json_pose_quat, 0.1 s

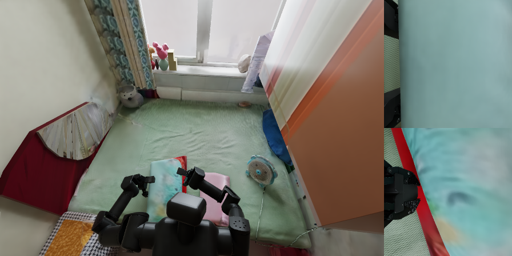R 432 62 107, 7 35 -93, 98 -19 0, 0. L 365 344 78, 4 -30 -95, -99 -14 1, 82. Camera -72 -18 1429, 65 3 -76, 7 -100 1
{"right": {"position": [0.432, 0.062, 0.107], "rotation": [0.116, -0.758, -0.626, -0.141], "gripper": 0.000}, "left": {"position": [0.365, 0.344, 0.078], "rotation": [0.104, 0.747, -0.646, 0.115], "gripper": 0.082}}

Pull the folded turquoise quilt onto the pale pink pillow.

{"right": {"position": [0.432, 0.063, 0.099], "rotation": [0.115, -0.759, -0.625, -0.140]}, "left": {"position": [0.366, 0.340, 0.075], "rotation": [0.103, 0.747, -0.647, 0.117]}}
